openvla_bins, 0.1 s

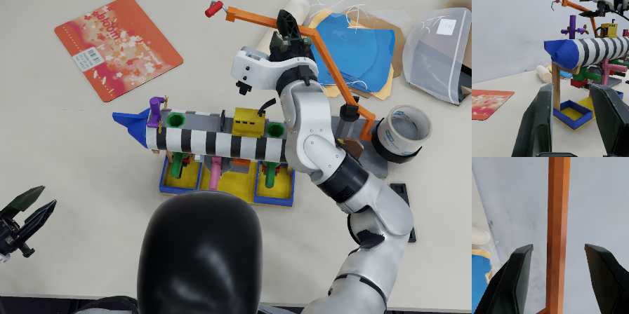R 68 -200 776, -17 -84 52, 19 -54 -82, 39. L -294 63 775, 71 -69 16, 69 63 -36, 28. Camera 893, 0 -50 -87

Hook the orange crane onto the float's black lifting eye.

128 128 128 127 127 127 108 128 128 128 128 128 128 87
